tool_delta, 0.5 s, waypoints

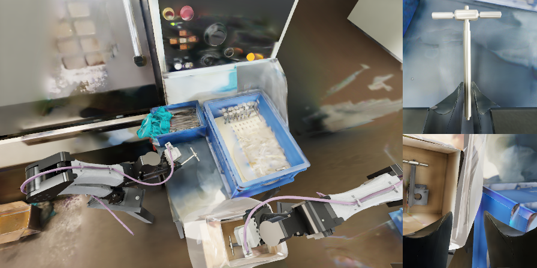R 176 758 90, -58 81 10, -35 -35 87, 38. L -83 889 328, 77 45 45, 52 -2 -85, 9. Camera 1043, 1 88 48, 100 -2 0

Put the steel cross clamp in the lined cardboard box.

R539622513463511428512 L585555450448510526491
